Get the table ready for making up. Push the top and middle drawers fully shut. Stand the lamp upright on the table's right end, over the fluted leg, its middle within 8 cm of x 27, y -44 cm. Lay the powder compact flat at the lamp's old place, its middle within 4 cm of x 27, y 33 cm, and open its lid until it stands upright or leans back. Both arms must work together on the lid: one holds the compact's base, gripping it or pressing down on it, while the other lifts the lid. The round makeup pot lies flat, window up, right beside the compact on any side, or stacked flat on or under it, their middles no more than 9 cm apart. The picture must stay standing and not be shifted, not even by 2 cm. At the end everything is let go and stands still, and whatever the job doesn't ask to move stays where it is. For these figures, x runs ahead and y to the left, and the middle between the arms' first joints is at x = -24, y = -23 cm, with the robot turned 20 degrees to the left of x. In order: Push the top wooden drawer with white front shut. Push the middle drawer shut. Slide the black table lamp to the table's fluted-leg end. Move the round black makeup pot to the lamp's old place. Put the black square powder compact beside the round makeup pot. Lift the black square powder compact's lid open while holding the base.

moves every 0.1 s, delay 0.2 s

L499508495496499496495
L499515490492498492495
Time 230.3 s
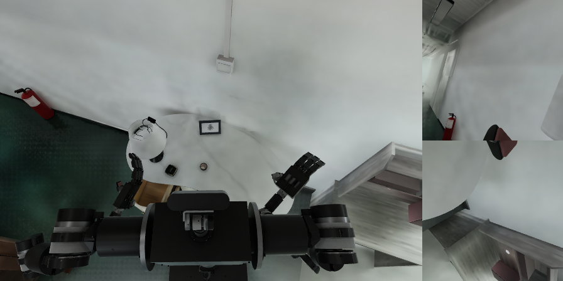C561 R607819371499533594600501501117e612815264 L366822366498562578500578438122e311787254

L500529478483495484500
L501543467475493476500e511494463
L505545459472492471500e510490459
L507543454470490470500
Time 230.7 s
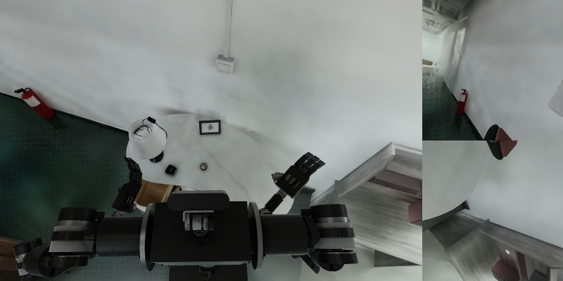C561 R607819371499533594600501501117e612815264 L367835357511579561523558421117e312785247

L510537454470490469500
L513532454470490468500
L514527456472488470500
L514522459474487471500e494483491
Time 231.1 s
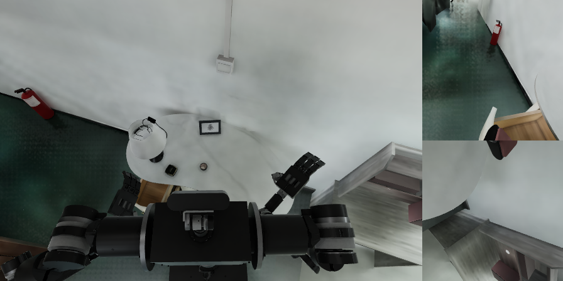C561 R607819371499533594600501501117e612815264 L371851339542586530549506413117e313780237

L516519462476486470500e494484492
L514517464477484471500
L513514469478481473500
L512513473479480474500
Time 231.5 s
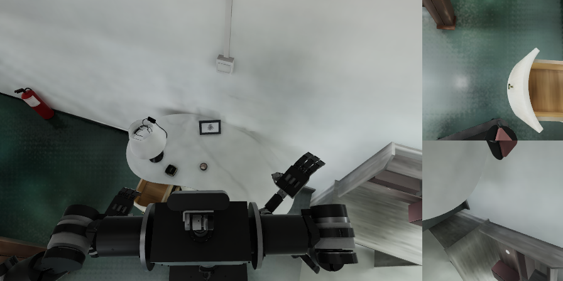C561 R607819371499533594600501501117e612815264 L380861319579560512553442438117e310772233

L513513478481477474500
L511513482481474475500e509500487
L509515487482471476500e513504485
L506517493482468477500
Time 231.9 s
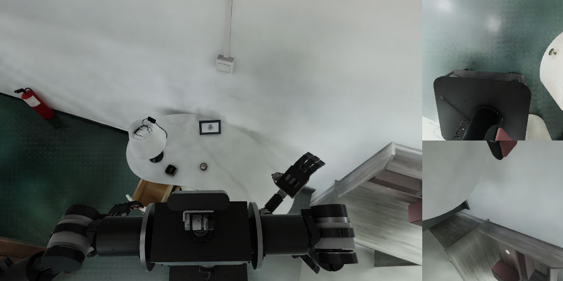C561 R607819371499533594600501501117e612815264 L387867309591529530536409478117e310770231

L505519500484468477500
L501522505486467478500
L498525510488467480500
L496528514489466481500
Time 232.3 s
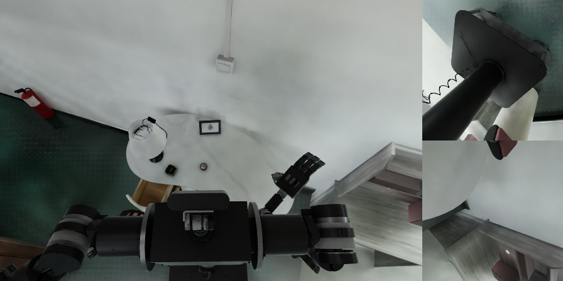C561 R607819371499533594600501501117e612815264 L389875309571509569501401512117e318775227

L493532519491464481500
L490535522493464482500
L488538524495462483500
L485541526495460484500
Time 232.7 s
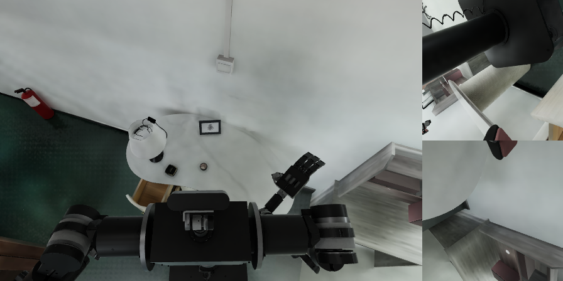C561 R607819371499533594600501501117e612815264 L385889317526505596463408515117e333785224

L481544523495459485500
L480545522497458486500
L479547516497461487500
L482546511497464487500
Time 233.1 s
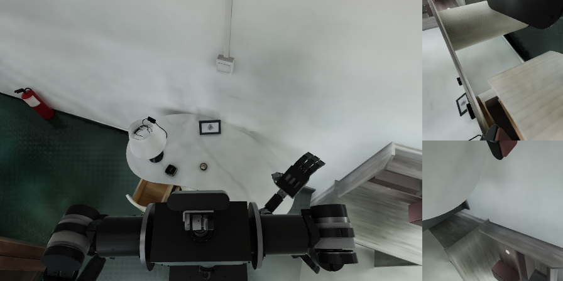C561 R607819371499533594600501501117e612815264 L377905326471511595442419492117e353797226

L487533506497475491500
L495519504498486495500
L497508502500493498500
hold
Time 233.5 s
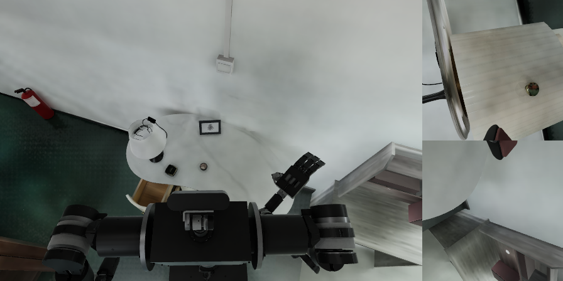C561 R607819371499533594600501501117e612815264 L369923330433522571440428466117e370806236

hold
hold
L501501503
L503502506
L505502514
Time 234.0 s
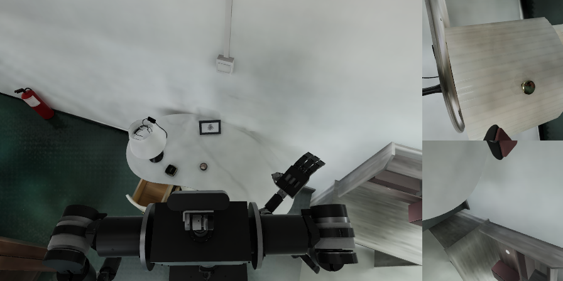C561 R607819371499533594600501501117e612815264 L369923331432522570440428465117e372807239

L507503520
L509503525
L510503527
L512501533
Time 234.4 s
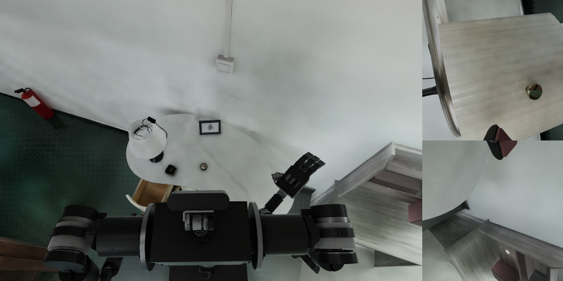C561 R607819371499533594600501501117e612815264 L372925338432522570440428465117e375810245

L513500537
L514499539
L514499540
L514499540
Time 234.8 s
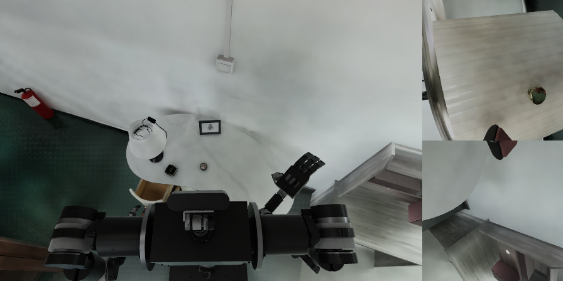C561 R607819371499533594600501501117e612815264 L377925353432522570440428465117e380813256

L514499540
L513499536
L512498532
L510499527
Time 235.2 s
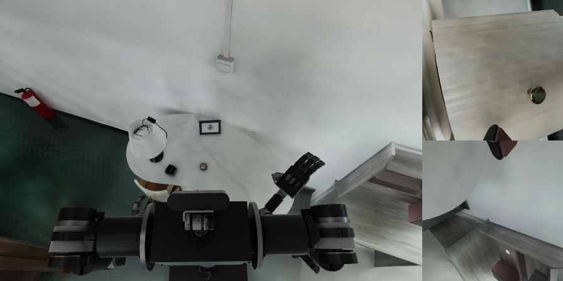C561 R607819371499533594600501501117e612815264 L382925370432522570440428465117e384815270

L509499524
L508499523
L508499522
L509499523
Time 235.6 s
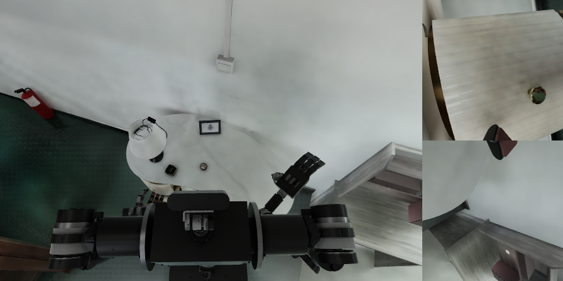C561 R607819371499533594600501501117e612815264 L386925379432522570440428465117e386815280

L509499523
L508498523
L508499523
L508499522
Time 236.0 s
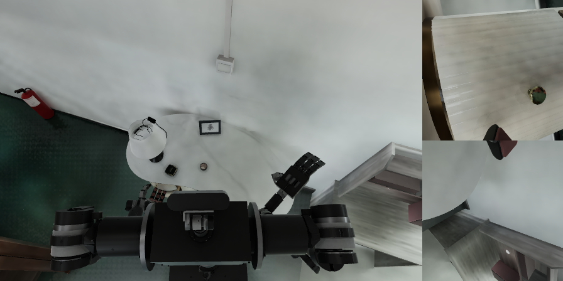C561 R607819371499533594600501501117e612815264 L389925389432523570440428465117e387813293

L508498522
L506499515
L504499510
L502499505
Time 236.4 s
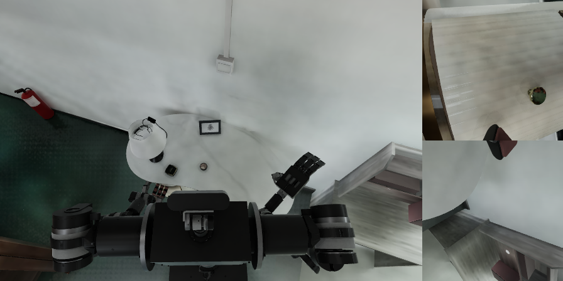C561 R607819371499533594600501501117e612815264 L392925397432523570440428465117e387810304

L500499502
hold
hold
hold
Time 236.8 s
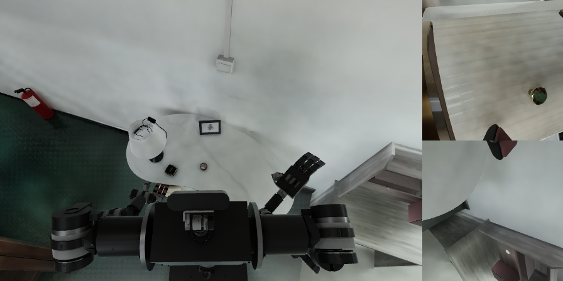C561 R607819371499533594600501501117e612815264 L392925399432522570440428465117e387809307

L496498494
L492496486
L483494467
L476491454
L476487448501503501500
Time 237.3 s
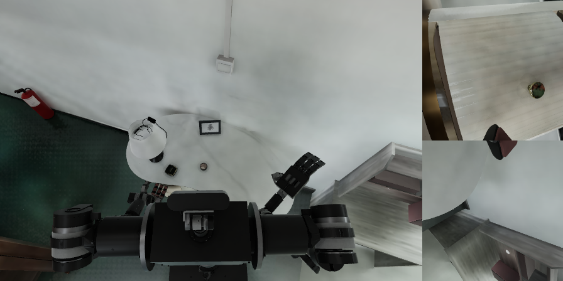C561 R607819371499533594600501501117e612815264 L389922393433521571440428465117e386812293

L480481451502508502500
L490472455505516504500
L499463459509523506500
L505458461511528508500
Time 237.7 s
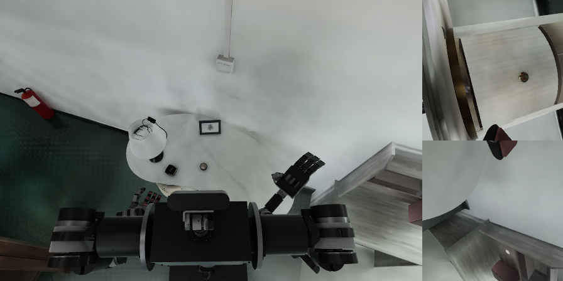C561 R607819371499533594600501501117e612815264 L382913373444516581438427471117e379813262

L510453462512533510500
L509451465513531513500
L507450470514528515500
L503450478515523519500
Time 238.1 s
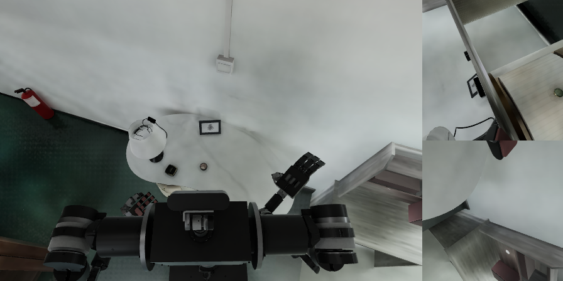C561 R607819371499533594600501501117e612815264 L387891358486492599440421485117e356806240

L500450487517519522500
L499451494519515525500
L496451500521512527500
L495454502521510527500
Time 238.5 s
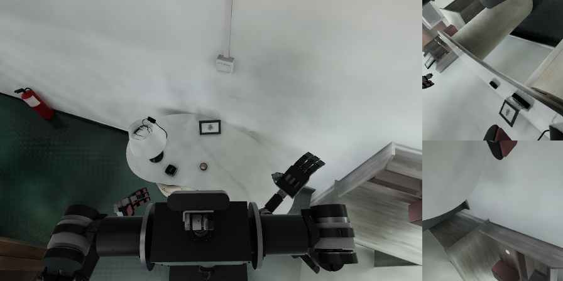C561 R607819371499533594600501501117e612815264 L388869352525469592465409478117e349797228

L492456505522509527500
L489457508521509526500
L486459511519509526500
L486459516516507525500
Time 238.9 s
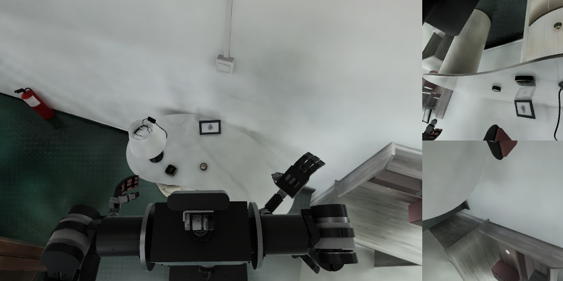C561 R607819371499533594600501501117e612815264 L385848354555459572500413451117e358793220

L485459520513506523500
L484458525509505520500
L484457530506503519500
L486456533503501518500
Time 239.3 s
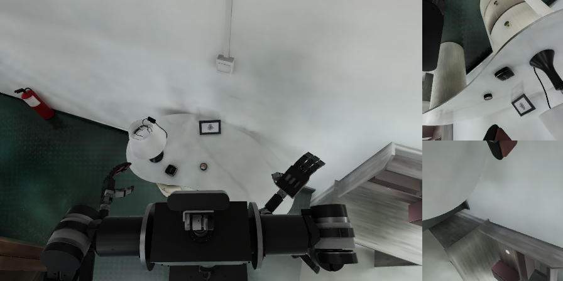C561 R607819371499533594600501501117e612815264 L378830363575470559523428434117e352793223

L486455536501500516500
L486454537500499516500
L486454538498498516500
L488454538498498515500
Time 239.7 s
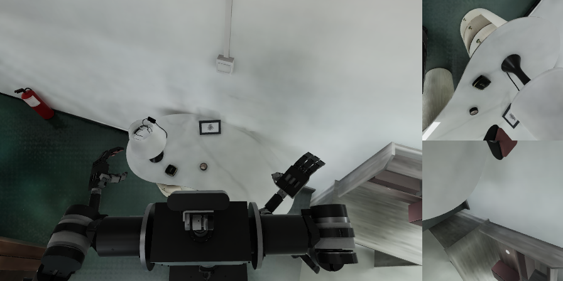C561 R607819371499533594600501501117e612815264 L370811378580491560542437434117e330791239

L488453538499498515500
L494458537499498514500
L501464535500499512500
L514472531500499511500
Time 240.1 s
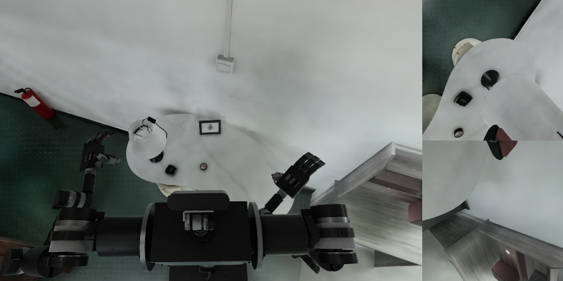C561 R607819371499533594600501501117e612815264 L365794394577513563559446440117e315790268

L522480528499498511500e536523565
L534488526499498509500e549525560
L542496523499499508500
L548501520499499508500
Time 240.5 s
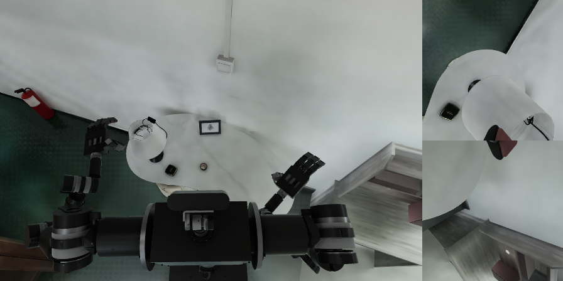C561 R607819371499533594600501501117e612815264 L373787406571528565569456443117e326797295

L552505519499499507500
L553507517499500507500
L550508516499499507500e556506525
L536506511499499505500e539503516
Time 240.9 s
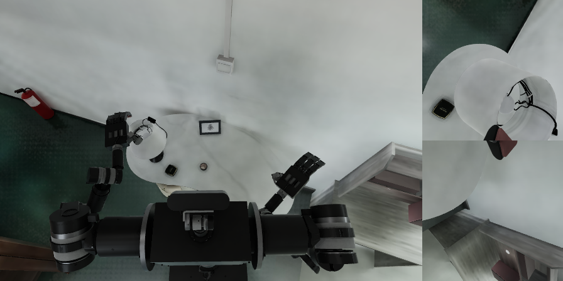C561 R607819371499533594600501501117e612815264 L391789414566537565575463445117e346803313

L523503506500500503500
L510501503
L503500500
hold
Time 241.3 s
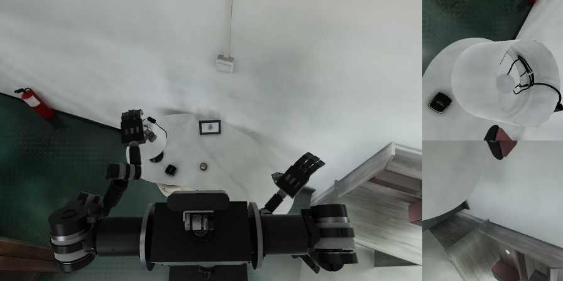C561 R607819371499533594600501501117e612815264 L404791418562542566578468446117e361805320

hold
L500504503500497500500
L500508506500495500500
L501516506500495500500
L501524505499495500500
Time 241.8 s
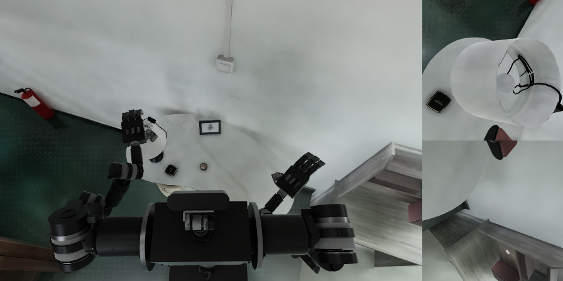C561 R607819371499533594600501501117e612815264 L404792420560542568580468450117e363805319

L501527502
L501528500
L500521499
L499514499
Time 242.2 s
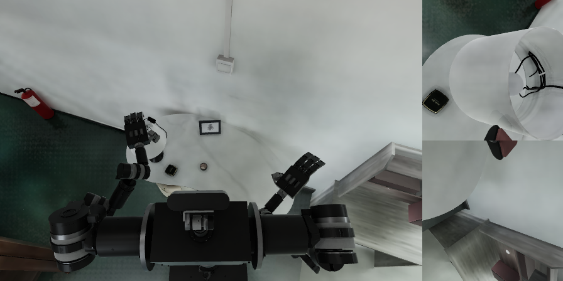C561 R607819371499533594600501501117e612815264 L405803421557542570582467453117e365807317

L498504503500500500495
L498496506500500500495
L498494507500500500495
L498495508500500500494
